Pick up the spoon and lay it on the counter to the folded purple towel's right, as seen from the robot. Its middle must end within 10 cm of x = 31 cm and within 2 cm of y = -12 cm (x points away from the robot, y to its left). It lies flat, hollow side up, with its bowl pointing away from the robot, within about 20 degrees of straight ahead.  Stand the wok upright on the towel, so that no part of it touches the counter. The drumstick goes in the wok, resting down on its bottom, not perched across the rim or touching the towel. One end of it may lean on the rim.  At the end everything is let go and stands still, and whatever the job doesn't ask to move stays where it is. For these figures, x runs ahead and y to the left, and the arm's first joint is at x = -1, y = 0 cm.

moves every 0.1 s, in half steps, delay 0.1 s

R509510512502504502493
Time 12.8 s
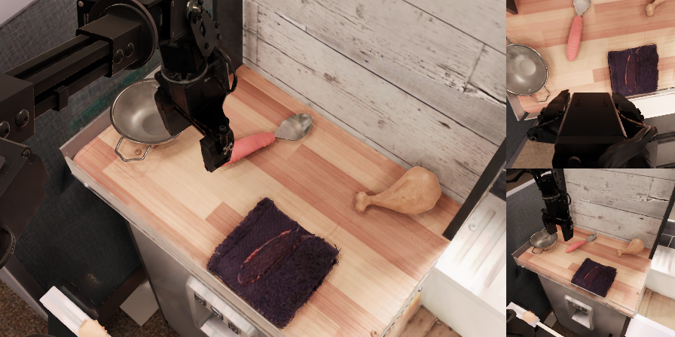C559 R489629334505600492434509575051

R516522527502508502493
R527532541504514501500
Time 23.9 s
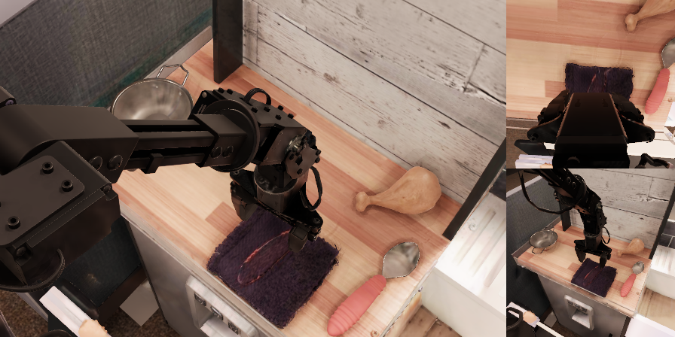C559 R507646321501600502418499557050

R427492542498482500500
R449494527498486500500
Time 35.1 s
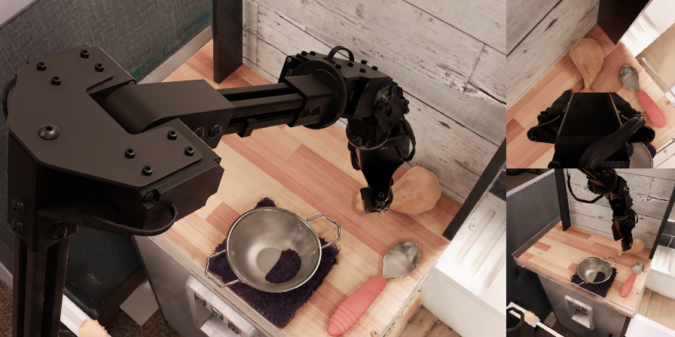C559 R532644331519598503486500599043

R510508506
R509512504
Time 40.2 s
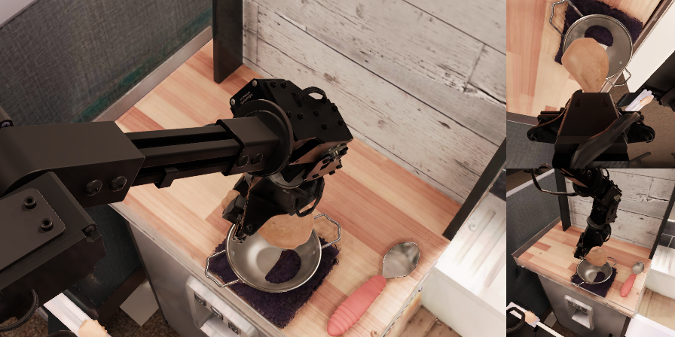C559 R498636320461591512531501595016

R491520498504510509490
R496518499504508507490
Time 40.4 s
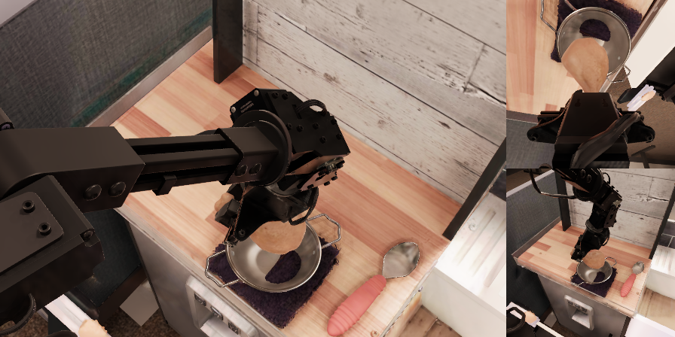C559 R496636320459590515535500594016

R496510499501504506490
R498510500
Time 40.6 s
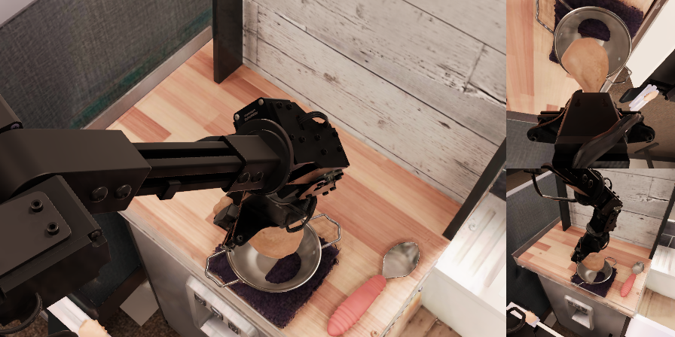C559 R496638319457589517536500593016

R498512502
R498516502
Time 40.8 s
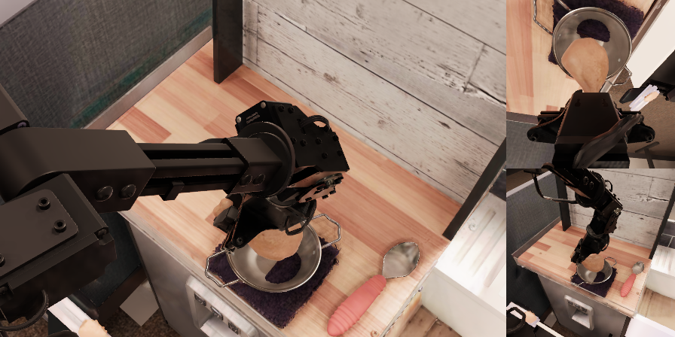C559 R496639319457589517537500593016

R498516502
R498512500
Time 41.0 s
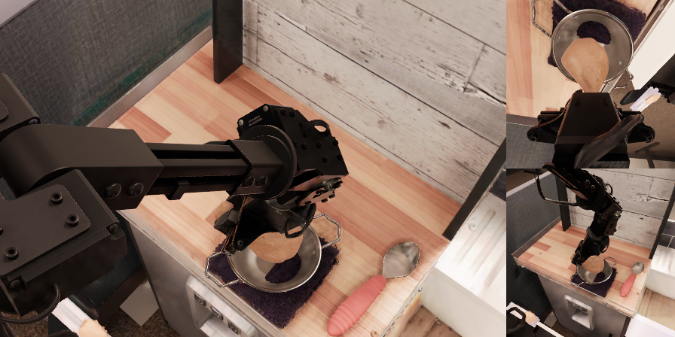C559 R496640319457589517537500593016

R498504500
hold
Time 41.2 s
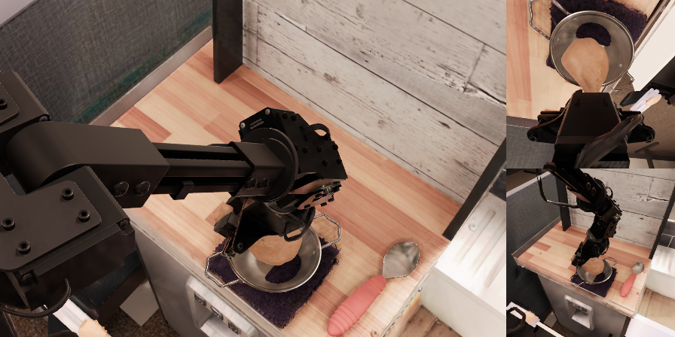C559 R496641319457589517537500593016

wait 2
R500508502
R502514502
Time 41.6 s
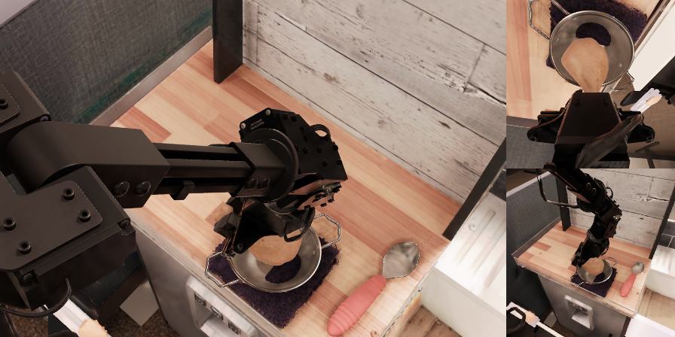C559 R496642319457589517537500593016

R502516500
R500514500
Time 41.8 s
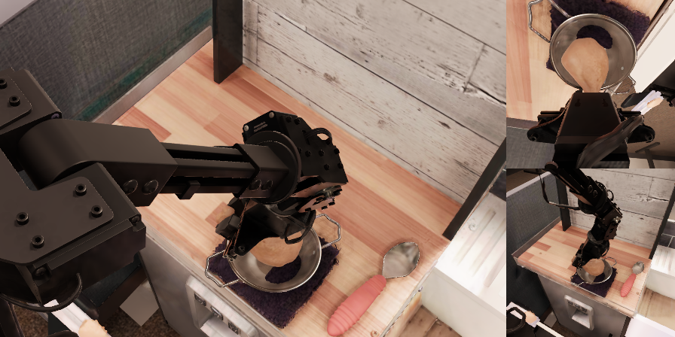C559 R496643320457589517537500593016

R500510500
R500508500
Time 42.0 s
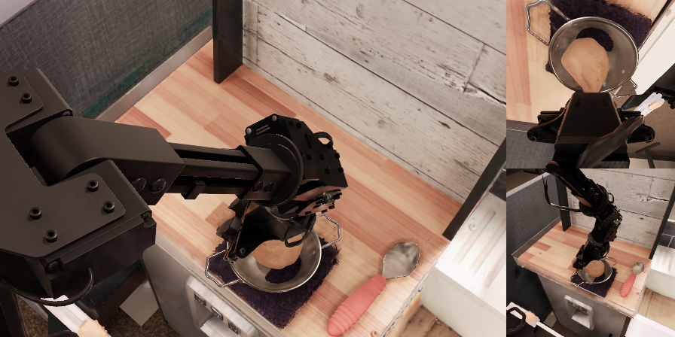C559 R496644320457589517537500593016

R500504500502502502516
R500502500502502502516
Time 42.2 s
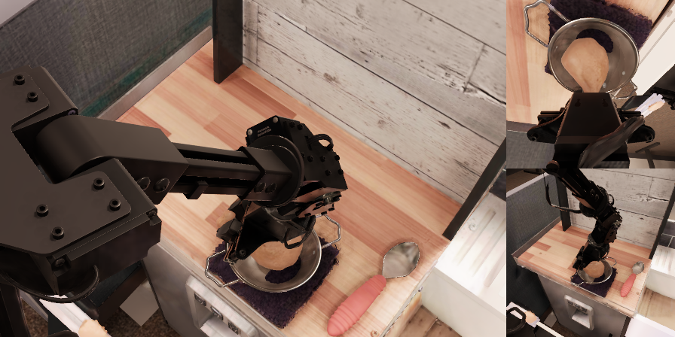C559 R496645320457588517537500593017

R500500500500502500512
hold
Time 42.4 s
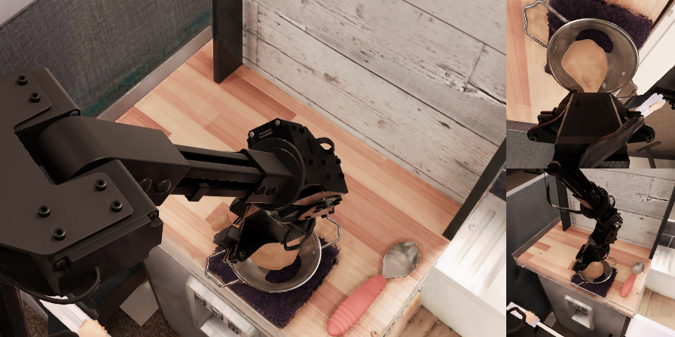C559 R496645319456588518538499593030

hold
hold
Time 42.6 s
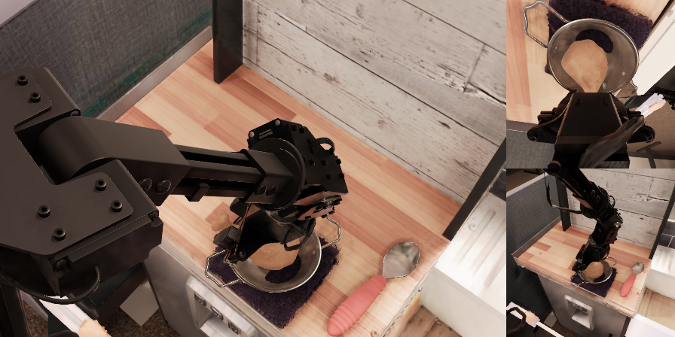C559 R496645319456588518538499593031

hold
R500486500
R500470500
R500456500
R502444502
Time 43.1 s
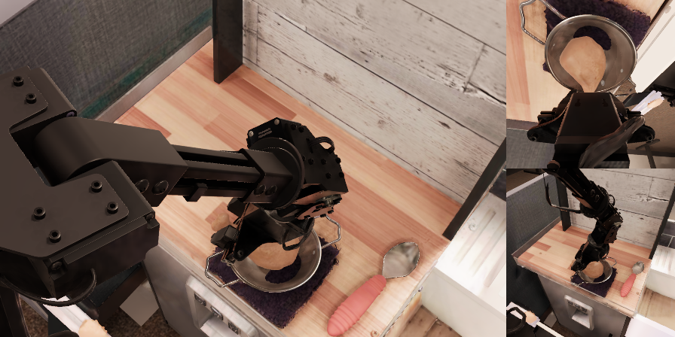C559 R495643319455587518538501593031

R505448503
R507454503
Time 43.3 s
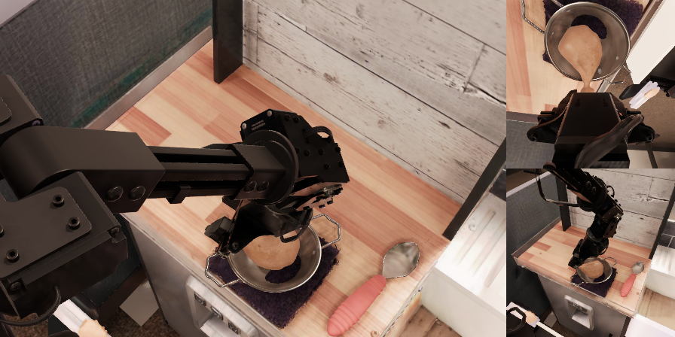C559 R495638319454587518539501592031

R504462501
R504470501
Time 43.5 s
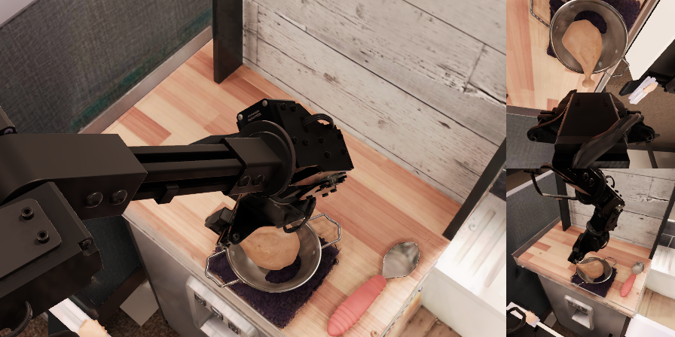C559 R495635319454587518538501592031

R504482501
R504490499
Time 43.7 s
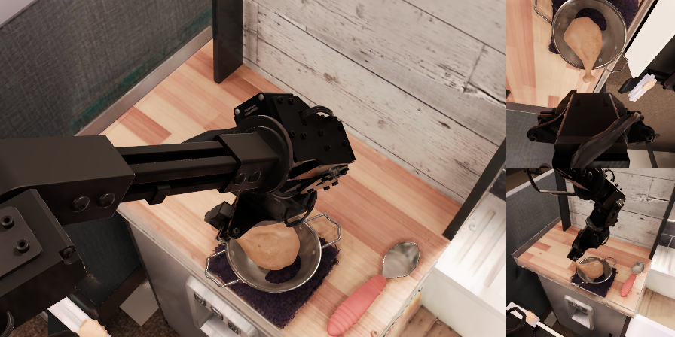C559 R495633319454587519538500592031

R504492499
R504492499
